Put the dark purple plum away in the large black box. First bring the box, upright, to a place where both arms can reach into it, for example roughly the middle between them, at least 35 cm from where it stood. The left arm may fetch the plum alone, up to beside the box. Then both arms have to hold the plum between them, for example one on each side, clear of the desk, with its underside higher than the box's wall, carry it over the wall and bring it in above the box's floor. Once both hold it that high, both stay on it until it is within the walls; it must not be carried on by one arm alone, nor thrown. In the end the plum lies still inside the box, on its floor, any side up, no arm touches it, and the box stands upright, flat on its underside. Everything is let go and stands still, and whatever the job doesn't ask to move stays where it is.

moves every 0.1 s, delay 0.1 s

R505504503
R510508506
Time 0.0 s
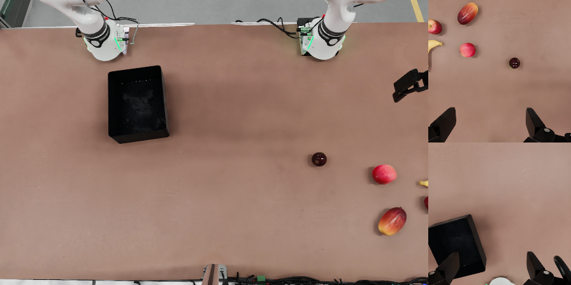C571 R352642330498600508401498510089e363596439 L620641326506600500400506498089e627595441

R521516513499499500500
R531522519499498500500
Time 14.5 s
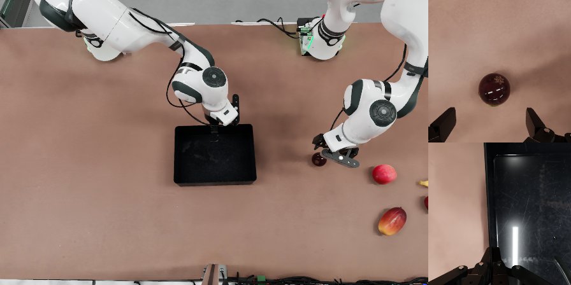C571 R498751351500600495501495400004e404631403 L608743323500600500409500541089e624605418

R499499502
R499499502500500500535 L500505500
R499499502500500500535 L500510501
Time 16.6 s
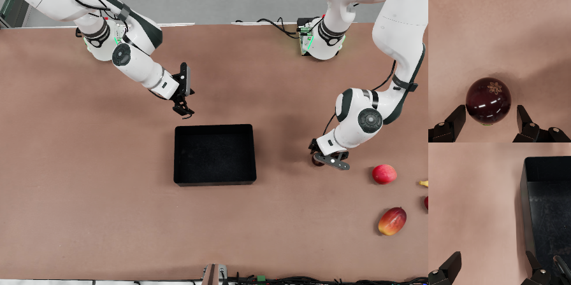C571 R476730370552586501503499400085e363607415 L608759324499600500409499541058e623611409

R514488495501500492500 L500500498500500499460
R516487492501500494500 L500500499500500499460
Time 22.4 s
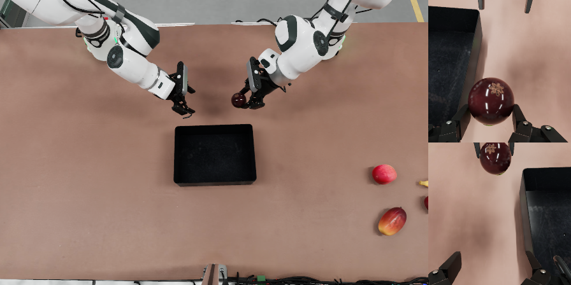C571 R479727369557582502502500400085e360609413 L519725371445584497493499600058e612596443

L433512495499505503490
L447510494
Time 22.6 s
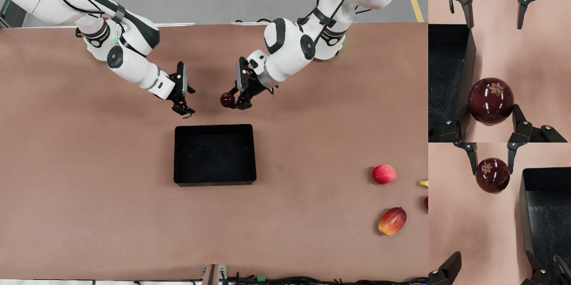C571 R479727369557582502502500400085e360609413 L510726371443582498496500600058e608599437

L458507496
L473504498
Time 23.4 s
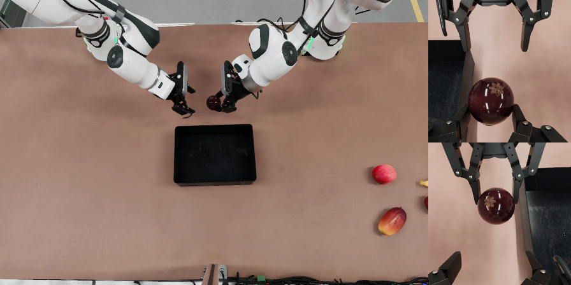C571 R479727369557582502503500400085e360609413 L500728369442582498498501600058e603602432

L496501501
L498502500
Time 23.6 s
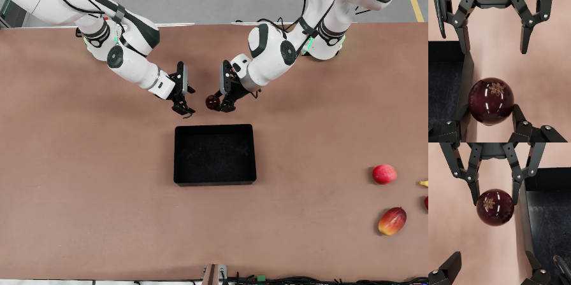C571 R479727369557582502503500400085e360609413 L499728370443582498497500600058e603602432

L500502499
L501501498
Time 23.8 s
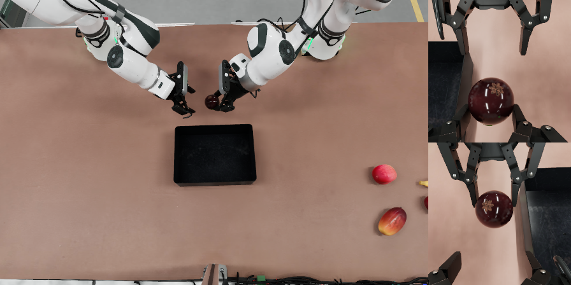C571 R479727369557582502503500400085e360609413 L499728370443582498497500600058e603602432

L501500498
hold
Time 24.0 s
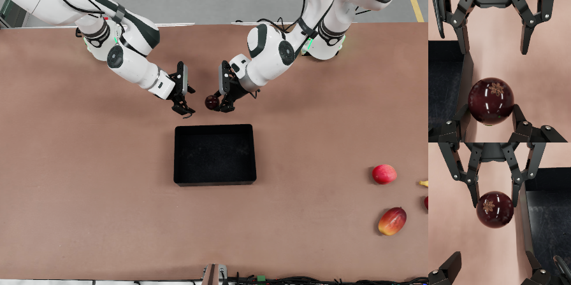C571 R479727369557582502503500400085e360609413 L499728369443582498497500600058e602602431

hold
hold
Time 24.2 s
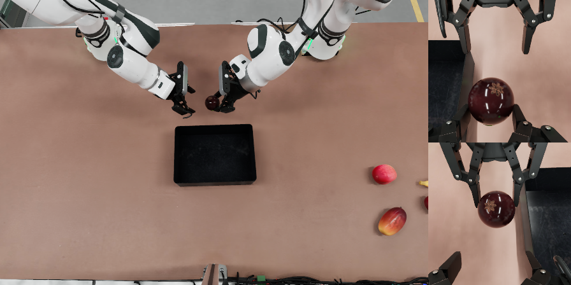C571 R480727369557582502503500400085e360609413 L499728369443582498497500600058e602602431

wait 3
R507500500
R514500499
R525501499
R534501496
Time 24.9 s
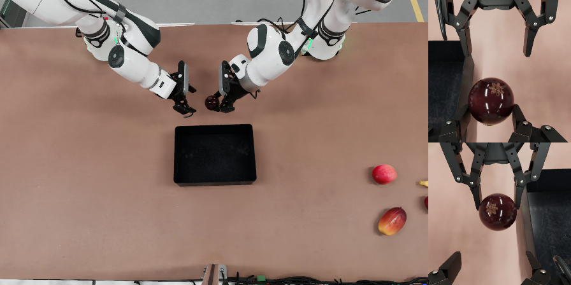C571 R482727370558582502503501400085e362609412 L499728369443582498497500600058e602602431

R534501494
R530500492
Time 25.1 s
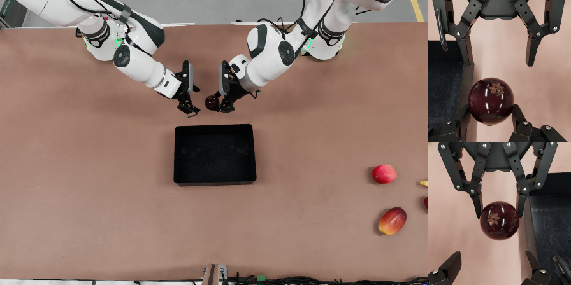C571 R487728371558582502503501400085e365610411 L499728369443582498497500600058e602602431

R524500491
R519501490
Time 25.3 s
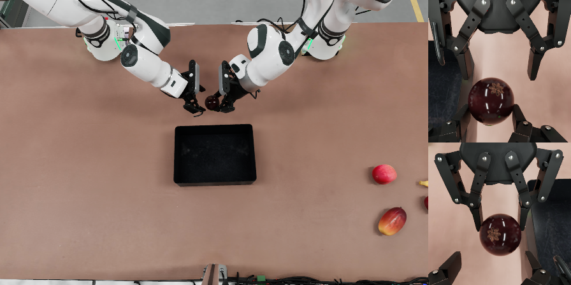C571 R491727371558582502503500400085e369610410 L499728369443582498497500600058e602602431

R512501491
R507501492
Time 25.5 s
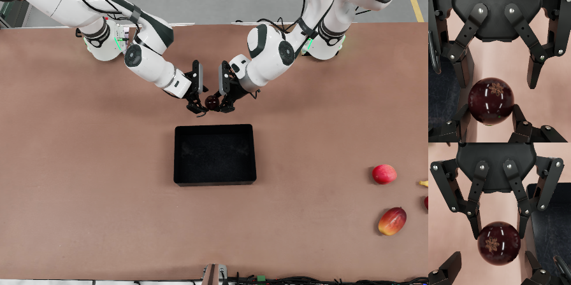C571 R493727370558582502502500400085e370611410 L499728369443582498497500600058e602602431

R503501493
R501501493
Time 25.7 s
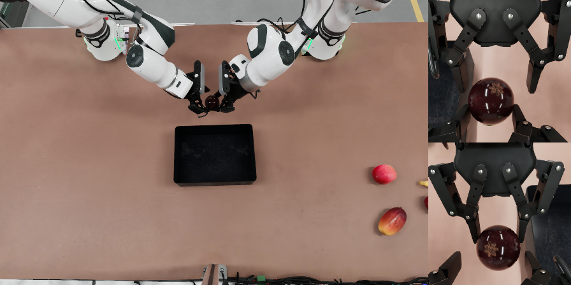C571 R494727370558581502502501400085e371611410 L499728369443582498497500600058e602602431

R501501493
R501500494
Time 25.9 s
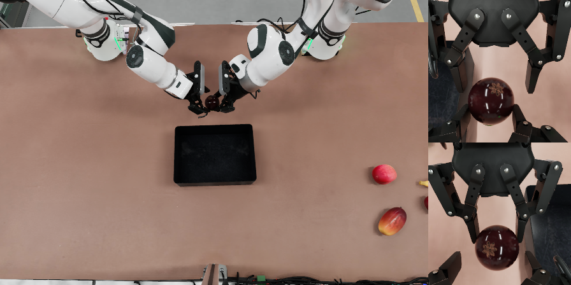C571 R494728369558581501502500400085e371611409 L499728369443582498497500600058e602602431

R501500497
hold
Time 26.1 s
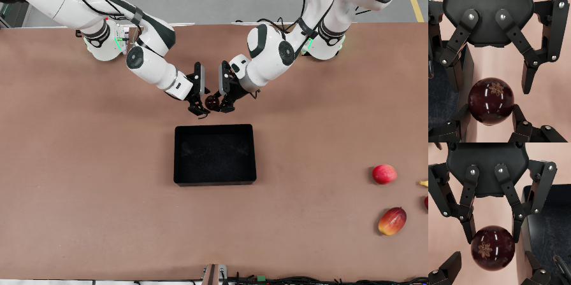C571 R494728368558582501502500400085e371611409 L499728369443582498497500600058e602602431

hold
hold
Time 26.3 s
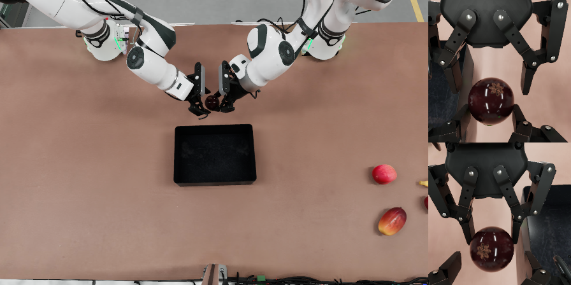C571 R494727368558582502502500400085e372611409 L499728370443582498497500600058e602602431

R499501501500499501460
R499501500500500500460
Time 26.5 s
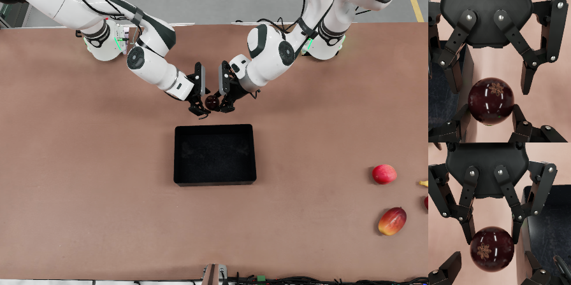C571 R494728368557582502503500400084e372611409 L499728370443582498497500600058e602602431

R500500500500500500460
R500500500500500500460
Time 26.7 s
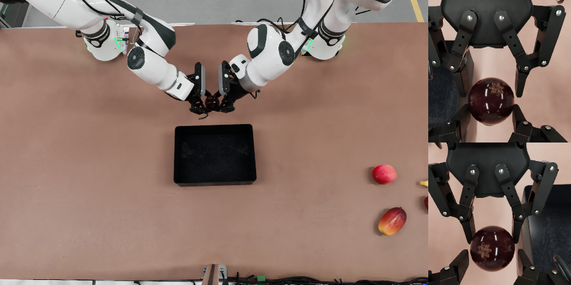C571 R494728368557582502503500400057e372611409 L499728369443582498497500600058e602603431

R500500500500500500460
R500500500500500500460
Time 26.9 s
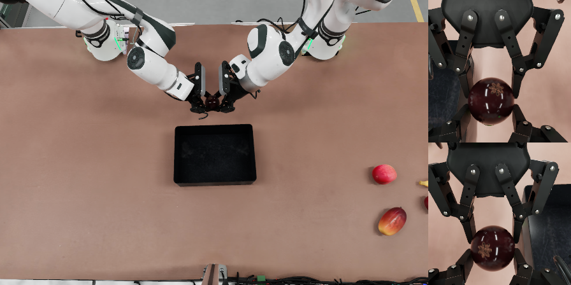C571 R494728368557582502503500400057e372611409 L499728369443582498497500600058e602603431

R500500500500500500460
hold
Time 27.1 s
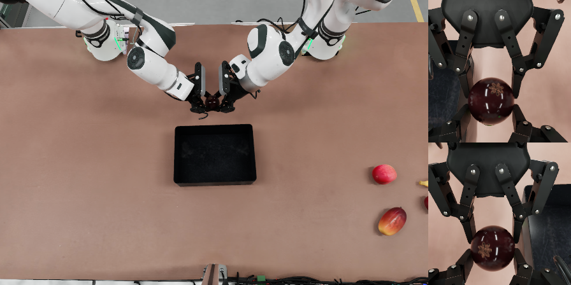C571 R494728368557582502503500400057e372612409 L499728369443582498497500600058e602603431

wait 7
R502500494 L499499495
R503500488 L498499489
R505500476 L496499477
R506501467 L495500468
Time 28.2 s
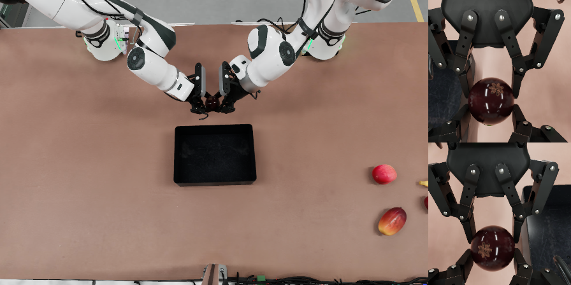C571 R495727366557582502503500400057e372612409 L500728367443582498497501600058e603603431

R505502458 L493502459
R503504452 L491504453
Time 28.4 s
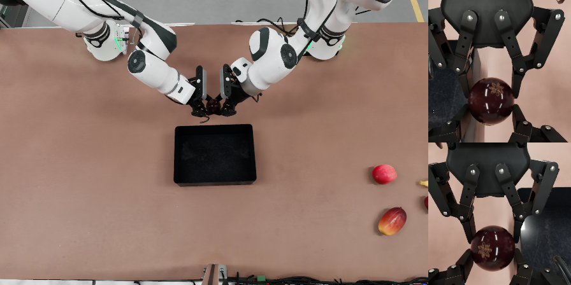C571 R496726361557582501503499400057e372613407 L501727362444583497497501600058e603603429

R502506449 L490506449
R502507447 L490507448
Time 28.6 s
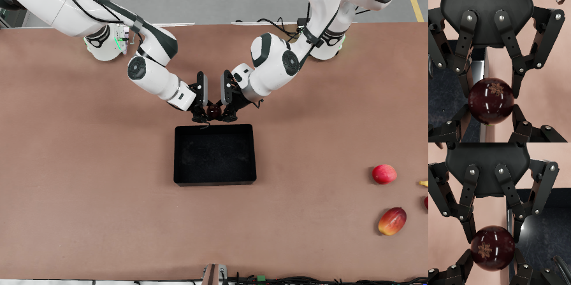C571 R496726354557582501502500400057e373615405 L501726355444583497497501600057e602605426

R502507446 L490507447
R502507446 L490507447
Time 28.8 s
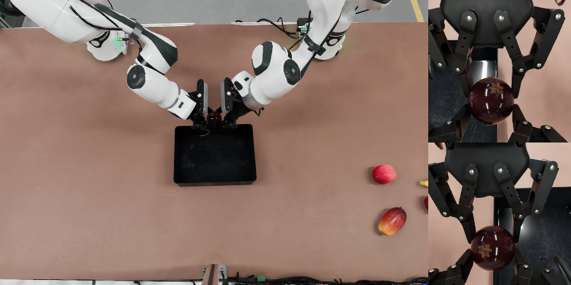C571 R496726347556583501502500400057e373618402 L501727348444583498497501600057e602607423

R502510447 L490510448
R502513447 L490514448
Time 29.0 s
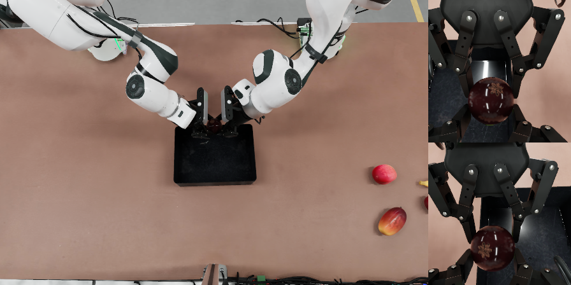C571 R496726339556583501502500400057e374622399 L501727340444583498497501600057e601610419

R503522450 L490522451
R503529452 L491530453
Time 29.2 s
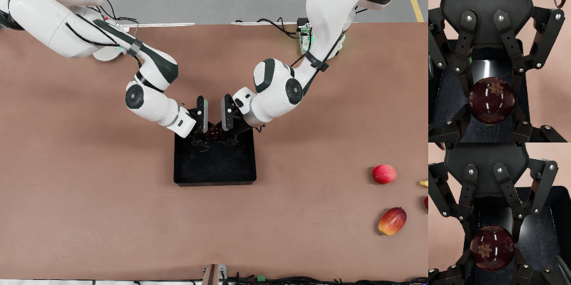C571 R496728332556583502502501400057e375625396 L502728333444583498497501600057e600613415

R503539460 L491540461
R503546466 L490547467
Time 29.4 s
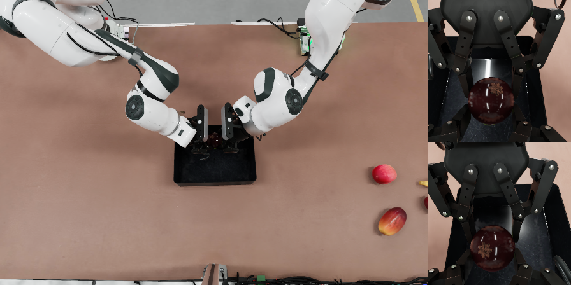C571 R497732327556583502502501400057e376630393 L502732328444583498497501600057e598617411

R502551475 L490552476
R502553481 L490554482
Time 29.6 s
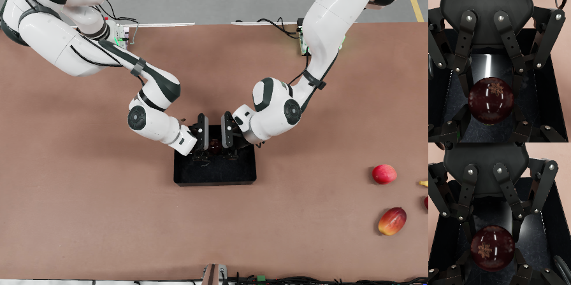C571 R497739324556583503502502400057e378635390 L502739324444583499497499600057e597621407

R502549486 L490550487
R502545489497499498490 L490545491
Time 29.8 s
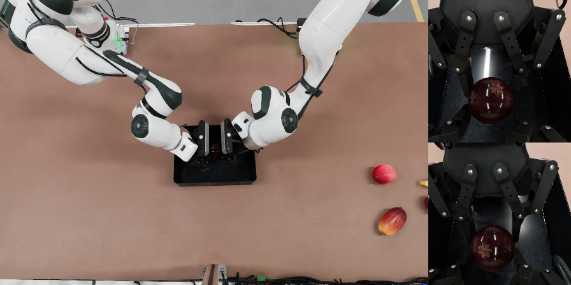C571 R497746322556583504502503400057e379641388 L502747323445584499497498600057e596626403

R501535492497499498490 L491536493499500503490
R500527493497499499490 L491529494499500504490
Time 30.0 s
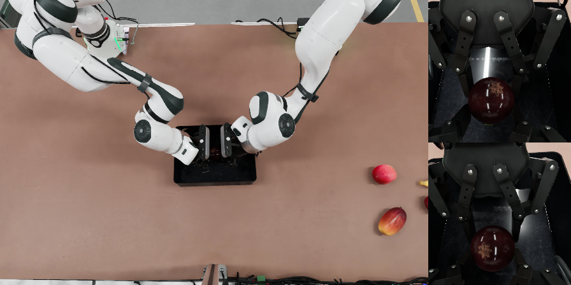C571 R497753322556582504502503400057e380644386 L502753323446584500497498600057e595629401

R498521493497499499490 L492522494498500504490
R497518492496499499490 L493519494498500504490
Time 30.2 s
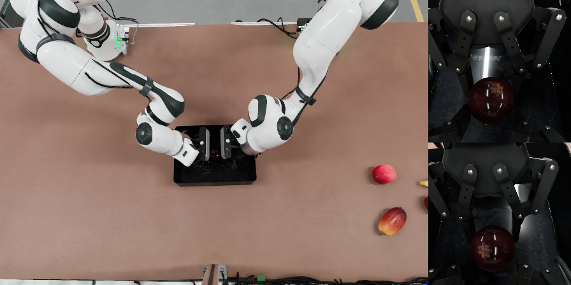C571 R497756322556582504502503400057e380647385 L502756323445584500497498600057e594632400

R498512493496499499490 L493513494498500504490
R498509493497499499490 L493510495498500504490
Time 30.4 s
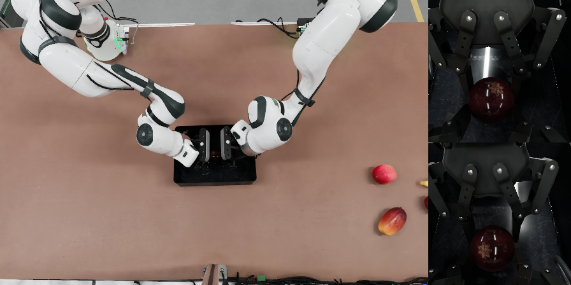C571 R497758322557582503502503400057e380648385 L502758323445584500497499600057e594633399

R498506493497499499490 L494507495499500503490
R498504494497499499490 L494505495499500503490
